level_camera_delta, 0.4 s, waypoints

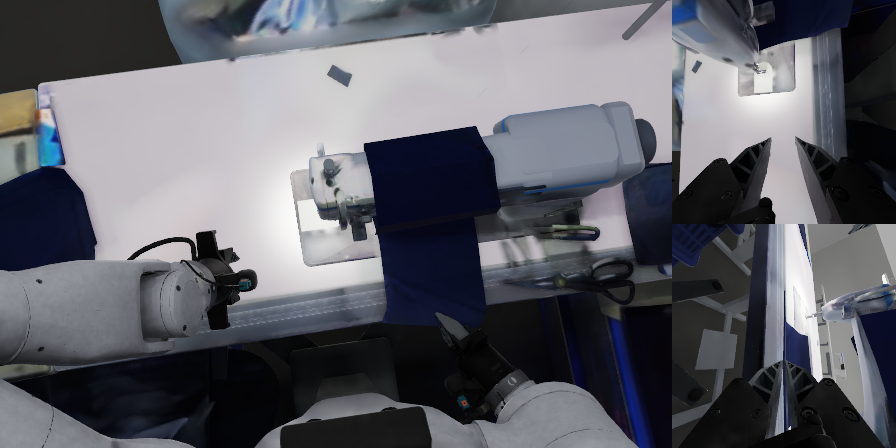R 182 1073 26, -56 40 73, -5 -89 45, 2. L -161 952 99, 22 93 29, 13 26 -96, 28. Camera 1108, 0 98 18, 100 0 0

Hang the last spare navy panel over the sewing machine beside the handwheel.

R513361518505493500499 L500500500500500500501
